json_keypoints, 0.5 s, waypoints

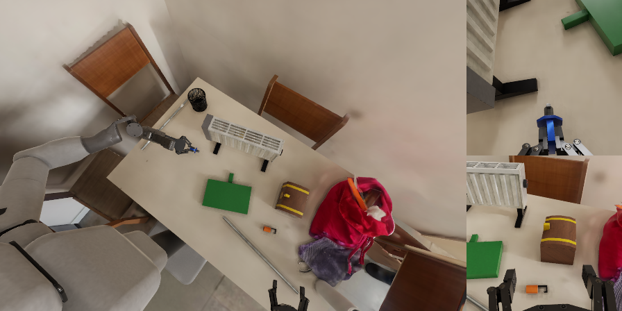R 256 -432 266, 88 38 -29, 41 -91 3, 72. L 446 147 61, 34 -77 -55, -94 -23 -27, 7. Camera 353 -161 871, 22 16 -96, 58 -81 0
{"right": {"points": [150.9, -477.6, 300.6, 237.5, -389.6, 264.6, 275.1, -473.9, 267.3]}, "left": {"points": [405.5, 238.8, 126.0, 433.6, 143.8, 56.9, 458.9, 149.9, 64.1]}}

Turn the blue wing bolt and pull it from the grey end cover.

{"left": {"points": [418.8, 229.9, 109.7, 436.8, 133.9, 39.3, 456.1, 139.1, 40.0]}}
